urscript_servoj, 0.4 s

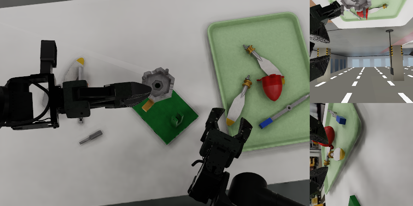R joints -7 -31 58 -113 124 3 91, 406 -174 56, 69 -44 -57, 53 85 0, 47. L joints -75 59 -97 -90 143 50 -27, 411 45 283, 3 -99 -11, -2 -11 99, 26. Camera 151 55 1082, 28 -3 -96, -10 -99 0
servoj([-0.1180, -0.5363, 1.0129, -1.9713, 2.1691, 0.0457, 1.5966]) # right
rq_move(128) # right
servoj([-1.3116, 1.0382, -1.6886, -1.5787, 2.5038, 0.8713, -0.4675]) # left
rq_move(185) # left

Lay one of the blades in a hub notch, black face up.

servoj([-0.0981, -0.5256, 0.9915, -1.9744, 2.1746, 0.0357, 1.5920]) # right
servoj([-1.2540, 1.0697, -1.6862, -1.6265, 2.5500, 0.8212, -0.5272]) # left
rq_move(182) # left
